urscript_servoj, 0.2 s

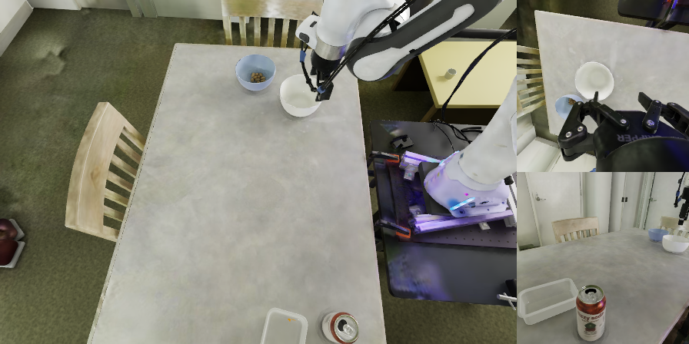R joints -14 -3 -15 -146 -13 149 -29, 414 -237 191, 2 -15 -99, -18 97 -15, 88. Camera 540 395 852, 4 -45 -89, -100 -7 0
servoj([-0.2364, -0.0499, -0.2542, -2.5397, -0.2329, 2.5921, -0.5029])
rq_move(0)

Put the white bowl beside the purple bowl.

halt
